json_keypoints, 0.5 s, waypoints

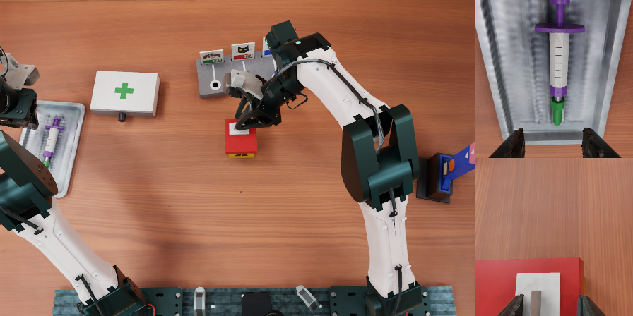R 381 27 79, -25 66 -71, 95 1 -32, 32. L 362 474 118, -8 1 -100, -10 -100 0, 35. Camera 22 29 897, 32 1 -95, -1 -100 -1
{"right": {"points": [411.1, -52.8, 163.7, 356.6, 26.4, 87.3, 406.3, 27.1, 70.6]}, "left": {"points": [372.0, 473.3, 237.9, 359.6, 446.3, 118.4, 365.0, 501.5, 118.3]}}

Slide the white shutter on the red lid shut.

{"right": {"points": [411.6, -52.7, 181.2, 349.1, 25.9, 106.6, 416.1, 27.4, 85.2]}, "left": {"points": [372.0, 473.3, 237.9, 359.6, 445.9, 118.4, 365.0, 501.9, 118.3]}}
